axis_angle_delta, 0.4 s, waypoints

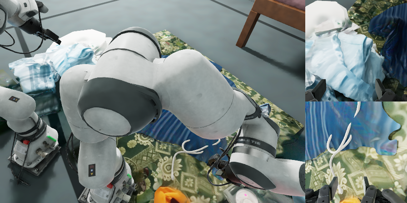R 169 -624 153, 20 40 -90, -27 -86 -44, 51. L 355 284 410, 49 1 -87, -1 -100 -2, 89. Camera -140 -482 881, 57 26 -78, 41 -91 0

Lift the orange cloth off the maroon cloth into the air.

right position: -10.6 9.0 -0.9; rotation: -0.20 0.98 -0.07 27.2; gripper: 5.1
left gripper: 8.9
